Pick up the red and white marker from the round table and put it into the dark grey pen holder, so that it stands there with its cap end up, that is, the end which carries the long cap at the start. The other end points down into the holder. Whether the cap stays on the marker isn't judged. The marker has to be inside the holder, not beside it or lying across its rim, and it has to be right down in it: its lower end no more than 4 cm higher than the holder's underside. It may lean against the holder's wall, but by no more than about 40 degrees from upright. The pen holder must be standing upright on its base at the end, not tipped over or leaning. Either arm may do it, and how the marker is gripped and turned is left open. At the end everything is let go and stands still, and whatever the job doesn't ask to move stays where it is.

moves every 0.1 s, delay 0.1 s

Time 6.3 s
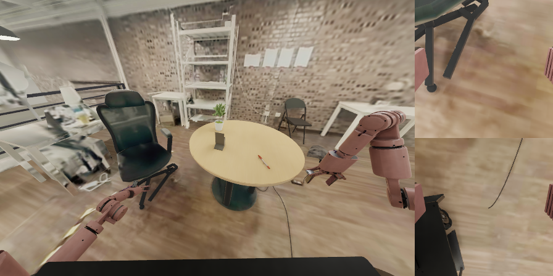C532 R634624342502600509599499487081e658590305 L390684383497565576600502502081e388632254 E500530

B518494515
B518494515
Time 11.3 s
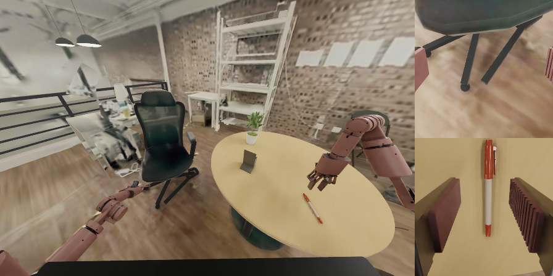C532 R635631341501600497599499488037e662587302 L390684383497565576600502502081e388632254 E500530

R501514498493500501500e505491499
R501514499494500501500e506489499
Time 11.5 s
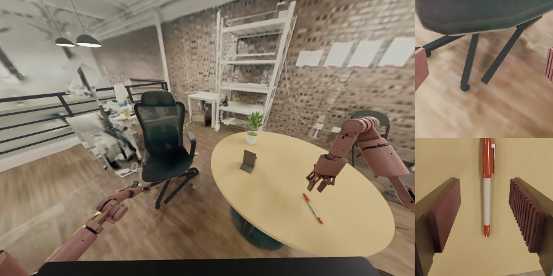C532 R635634341500600492599499488037e662587302 L390684383497565576600502502081e388632254 E500530

R503512499494500500500
R501512499494500501500
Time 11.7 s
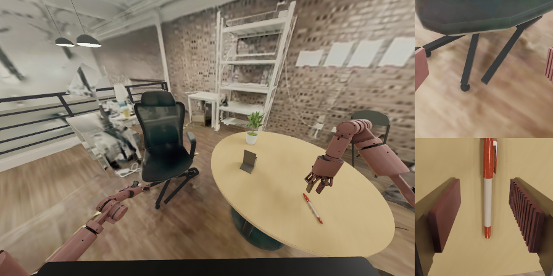C532 R636637340500599488599499488037e663585302 L390684383497565576600502502081e388632254 E500530

R500513499495500501500
R501513499495500501500e499496502
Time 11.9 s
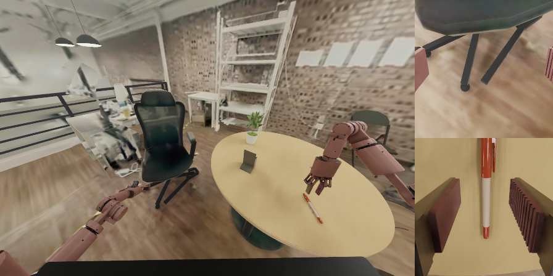C532 R636640340499599483599499488037e662585303 L390684383497565576600502502081e388632254 E500530

R501512499495500501500e499494503
R501510499495500500500
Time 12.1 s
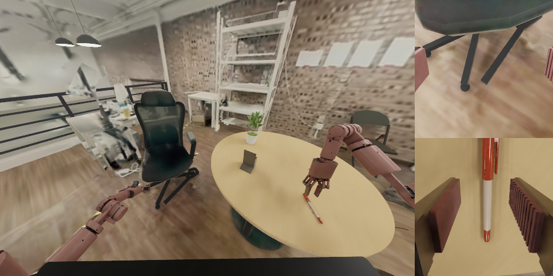C532 R636643340498598480599499488037e661585303 L390684383497565576600502502081e388632254 E500530

R500509500496499500500
R500505500
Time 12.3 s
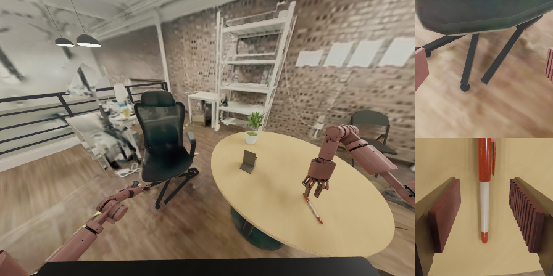C532 R636645340499597476599498488037e661584304 L390684383497565576600502502081e388632254 E500530

R500504500
R500506500499500500500
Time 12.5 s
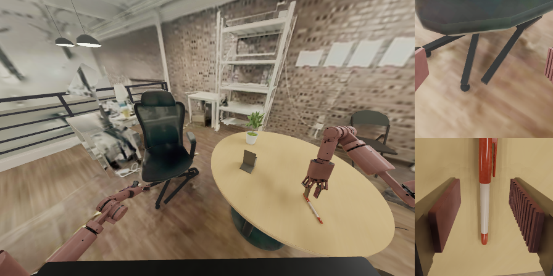C532 R636645340499597475599498489037e660585305 L390684383497565576600502502081e388632254 E500530

R500507500498500501500e501496501
R500507500e501496500
